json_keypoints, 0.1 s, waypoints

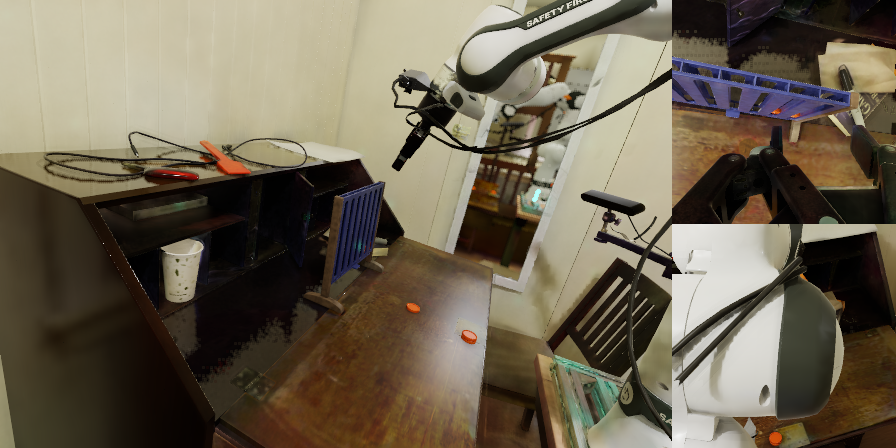R 524 -250 319, 42 -15 -90, 9 -98 20, 52. Camera 344 588 430, 33 -89 -33, -90 -39 16
{"arm": {"points": [474.0, -232.5, 426.9, 520.6, -214.7, 311.9, 527.3, -285.3, 326.5]}}

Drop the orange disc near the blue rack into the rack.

{"arm": {"points": [437.0, -199.5, 415.3, 469.2, -194.4, 294.3, 487.0, -260.8, 318.1]}}
